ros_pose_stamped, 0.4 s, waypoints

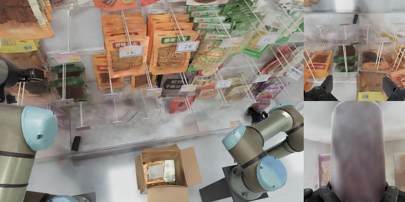R 484 -834 266, 85 -49 -18, 50 86 0, 75. L 380 427 987, 47 0 -88, 2 100 1, 88. Camera -59 163 1561, 47 -17 -87, -19 -98 9
right_pose: {position: {x: 0.4835, y: -0.8343, z: 0.2663}, orientation: {x: 0.199, y: 0.740, z: -0.167, w: 0.620}}
right_gripper: {position: 0.0750}
left_pose: {position: {x: 0.3799, y: 0.4269, z: 0.9874}, orientation: {x: 0.012, y: 0.970, z: 0.002, w: 0.244}}
left_gripper: {position: 0.0876}

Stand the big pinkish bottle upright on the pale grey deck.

right_pose: {position: {x: 0.4835, y: -0.8343, z: 0.2663}, orientation: {x: 0.199, y: 0.741, z: -0.167, w: 0.620}}
right_gripper: {position: 0.0876}
